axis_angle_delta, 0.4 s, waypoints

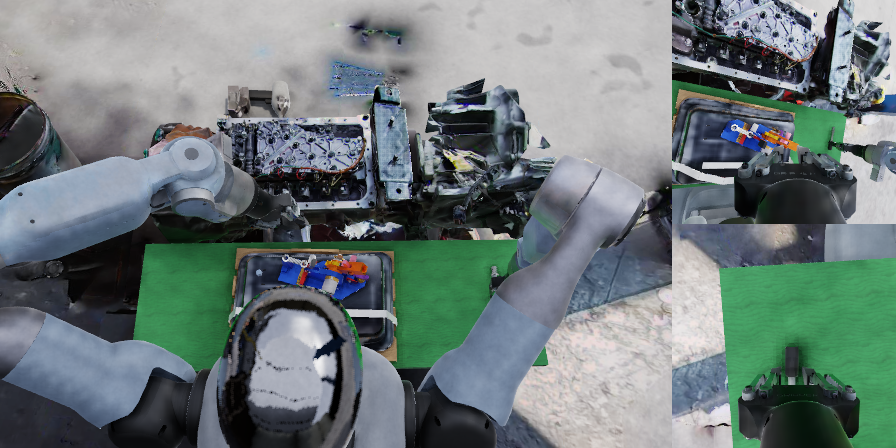R 314 -433 499, -4 0 -100, -2 100 0, 31. L 339 39 830, 11 -48 -87, 21 -84 50, 21. Camera -28 -38 1726, 38 1 -92, 6 -100 1

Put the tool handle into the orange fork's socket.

right position: 0.0 0.0 -0.4; rotation: -0.42 0.78 -0.46 0.1; gripper: 2.8
left position: 0.0 0.0 0.0; gripper: 2.1
